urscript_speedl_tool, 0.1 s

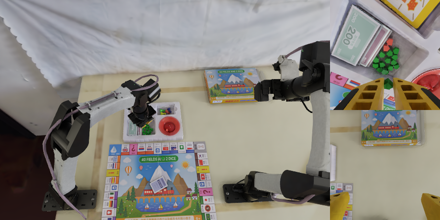R 369 554 399, -2 88 47, 100 1 4, 94. L -86 800 411, 6 100 1, 78 -6 62, 10. Camera 874, 0 86 51, 100 0 0

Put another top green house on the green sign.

speedl(in_tool([0.000, 0.000, 0.000, 0.00, 0.00, 0.00]), a=5) # right
rq_move(0) # right
speedl(in_tool([-0.052, -0.004, 0.000, 0.03, 0.00, 0.34]), a=5) # left
rq_move(240) # left
